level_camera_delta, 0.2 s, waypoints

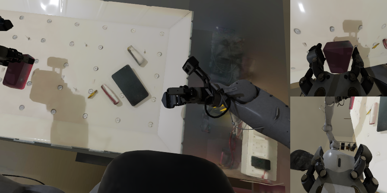R 63 591 171, -100 -6 -3, -7 100 2, 104. L -480 670 337, 20 97 15, 97 -18 -14, 88. Camera 879, 0 96 27, 100 0 0

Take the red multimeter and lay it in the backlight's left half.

R500500500500500500501 L497524501502500510489
